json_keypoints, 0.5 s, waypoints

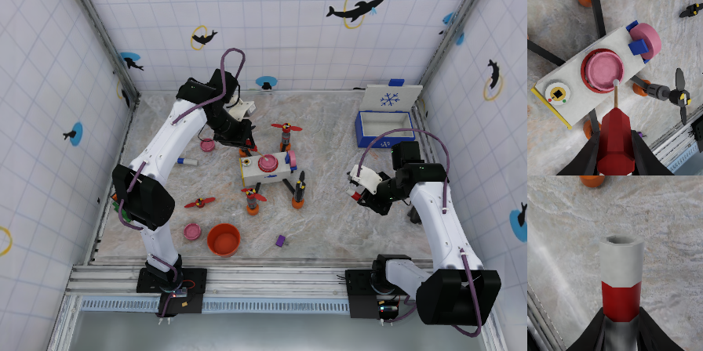R 200 -245 151, 21 36 -91, 87 -50 0, 20. L 331 77 234, 6 -48 -88, -37 -83 43, 19. Camera -172 14 950, 49 2 -87, 1 -100 -2
{"right": {"points": [175.1, -288.4, 260.5, 182.6, -235.4, 151.2, 217.1, -255.4, 151.2]}, "left": {"points": [323.3, 134.4, 339.4, 323.8, 60.5, 242.8, 338.3, 93.2, 226.0]}}

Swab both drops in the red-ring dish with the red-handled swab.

{"right": {"points": [175.2, -288.4, 260.5, 191.3, -240.4, 151.2, 208.6, -250.4, 151.2]}, "left": {"points": [326.6, 126.4, 354.6, 322.2, 52.0, 260.0, 329.6, 67.4, 249.7]}}
